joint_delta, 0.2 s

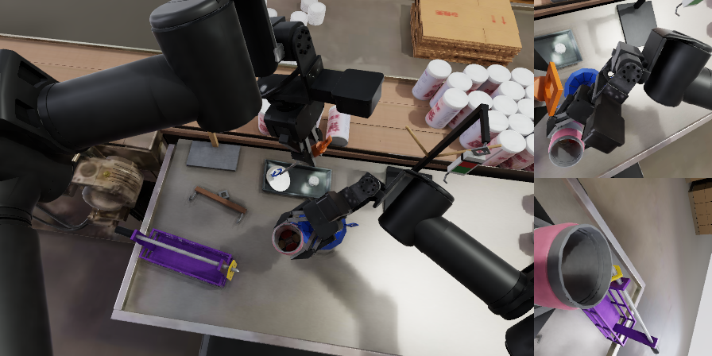R joints -46 -38 65 -97 -22 0 73, 311 15 142, -49 70 -52, 79 61 8, 63. L joints -96 32 -78 -107 28 54 -79, 419 0 345, -14 -37 -92, -93 37 -1, 18. Camera 156 37 785, 42 6 -90, 14 -99 0

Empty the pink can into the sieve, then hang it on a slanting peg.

R492396466372538569407459 L529444488591484520543482
